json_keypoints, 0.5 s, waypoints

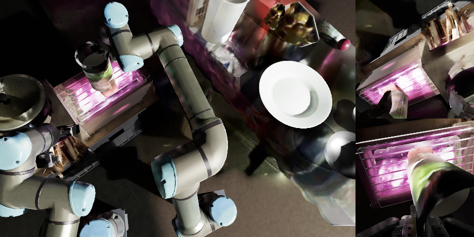R 694 134 387, 27 27 -92, -33 93 18, 13. L 372 300 425, 46 -1 -89, 3 100 0, 87. Camera 73 1 1214, 33 -13 -94, -17 -98 8
{"right": {"points": [661.3, 101.0, 497.4, 699.5, 118.6, 383.8, 688.7, 148.9, 389.6]}, "left": {"points": [316.7, 301.9, 531.6, 373.3, 353.9, 424.9, 370.1, 246.6, 424.9]}}

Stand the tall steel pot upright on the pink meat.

{"right": {"points": [660.9, 100.5, 482.6, 705.1, 100.6, 365.7, 681.8, 165.9, 378.1]}, "left": {"points": [316.7, 301.9, 531.6, 373.3, 354.0, 424.9, 370.2, 246.6, 424.9]}}
